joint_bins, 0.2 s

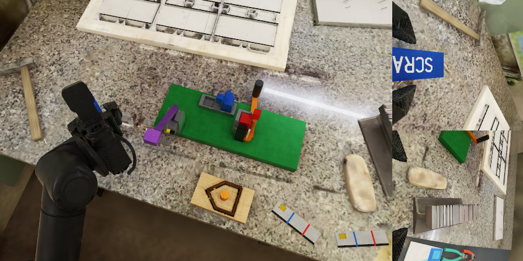R joints 6 -9 -45 -130 25 51 88, 378 -430 164, 74 35 -57, 40 -92 -5, 95. L joints 0 9 11 -126 56 52 76, 457 405 107, 52 59 -62, 75 -66 0, 66. Camera 168 42 796, 41 12 -90, 27 -96 0

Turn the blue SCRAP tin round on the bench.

128 128 128 128 128 128 128 255 128 128 128 128 128 128 128 168
